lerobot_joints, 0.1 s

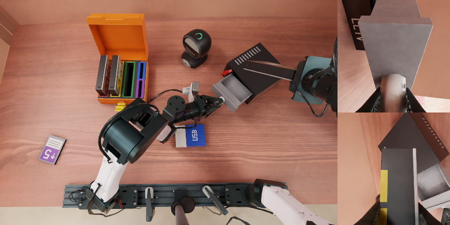R joints -8 71 82 -62 1 91, 312 -302 309, 62 -11 -78, -77 14 -63, 26. L joints -41 130 48 77 32 -88, 318 -144 96, 29 -96 -7, 4 -6 100, 22. Camera 58 28 787, 31 1 -95, -1 -100 -2
{"right_j1.pos": -7.8, "right_j2.pos": 70.9, "right_j3.pos": 81.8, "right_j4.pos": -61.9, "right_j5.pos": 1.0, "right_j6.pos": 91.0, "right_grip.pos": 29, "left_j1.pos": -41.2, "left_j2.pos": 130.1, "left_j3.pos": 47.9, "left_j4.pos": 77.1, "left_j5.pos": 32.2, "left_j6.pos": -88.3, "left_grip.pos": 24}

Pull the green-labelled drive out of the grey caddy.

{"right_j1.pos": -7.8, "right_j2.pos": 70.9, "right_j3.pos": 81.8, "right_j4.pos": -61.9, "right_j5.pos": 1.0, "right_j6.pos": 91.0, "right_grip.pos": 0, "left_j1.pos": -40.0, "left_j2.pos": 132.0, "left_j3.pos": 49.5, "left_j4.pos": 75.9, "left_j5.pos": 35.3, "left_j6.pos": -87.8, "left_grip.pos": 0}
